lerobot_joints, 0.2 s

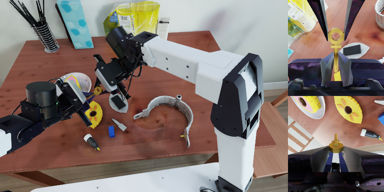R joints 37 116 103 -46 -32 -88, 328 76 188, 0 70 -71, -70 -51 -50, 26. L joints -30 71 36 6 7 39, 322 109 164, 71 -51 -49, -71 -51 -49, 7. Camera -35 -37 623, 59 -6 -80, -11 -99 0
{"right_j1.pos": 36.6, "right_j2.pos": 115.9, "right_j3.pos": 102.8, "right_j4.pos": -46.3, "right_j5.pos": -32.5, "right_j6.pos": -88.4, "right_grip.pos": 29, "left_j1.pos": -30.1, "left_j2.pos": 70.7, "left_j3.pos": 35.6, "left_j4.pos": 6.2, "left_j5.pos": 6.7, "left_j6.pos": 38.6, "left_grip.pos": 8}

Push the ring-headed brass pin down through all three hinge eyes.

{"right_j1.pos": 36.6, "right_j2.pos": 116.1, "right_j3.pos": 103.2, "right_j4.pos": -46.7, "right_j5.pos": -31.8, "right_j6.pos": -88.4, "right_grip.pos": 0, "left_j1.pos": -30.1, "left_j2.pos": 70.7, "left_j3.pos": 35.5, "left_j4.pos": 6.2, "left_j5.pos": 6.7, "left_j6.pos": 38.5, "left_grip.pos": 0}
